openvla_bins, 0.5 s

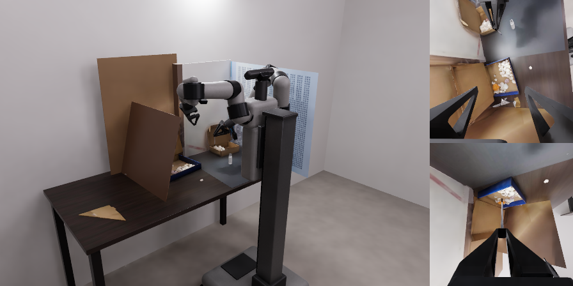R 4 -53 2013, -79 62 2, 24 32 -92, 15. L -132 -134 1802, 12 68 73, 46 61 -65, 89. Camera 845, 0 -94 -34

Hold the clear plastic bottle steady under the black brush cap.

128 128 128 128 128 128 25 162 162 149 148 120 98 252
